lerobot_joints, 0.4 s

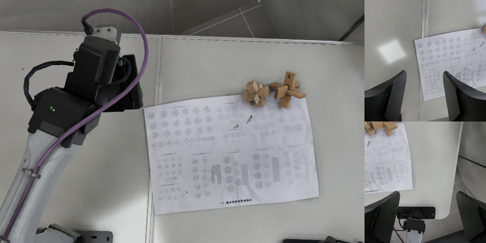R joints -11 85 110 -87 -5 -11, 274 -354 309, 47 0 -88, 2 -100 1, 87. L joints -21 91 94 -61 0 -26, 337 166 232, 49 -19 -85, 3 -97 23, 55. Camera 146 42 1028, 17 1 -99, 4 -100 0
{"right_j1.pos": -10.9, "right_j2.pos": 84.9, "right_j3.pos": 109.9, "right_j4.pos": -87.0, "right_j5.pos": -4.8, "right_j6.pos": -10.9, "right_grip.pos": 100, "left_j1.pos": -21.0, "left_j2.pos": 90.7, "left_j3.pos": 93.5, "left_j4.pos": -61.0, "left_j5.pos": -0.1, "left_j6.pos": -25.8, "left_grip.pos": 63}

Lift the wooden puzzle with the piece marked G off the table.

{"right_j1.pos": -10.9, "right_j2.pos": 84.9, "right_j3.pos": 109.9, "right_j4.pos": -87.0, "right_j5.pos": -4.8, "right_j6.pos": -10.9, "right_grip.pos": 100, "left_j1.pos": -27.8, "left_j2.pos": 94.6, "left_j3.pos": 90.3, "left_j4.pos": -50.7, "left_j5.pos": -1.9, "left_j6.pos": -35.7, "left_grip.pos": 62}
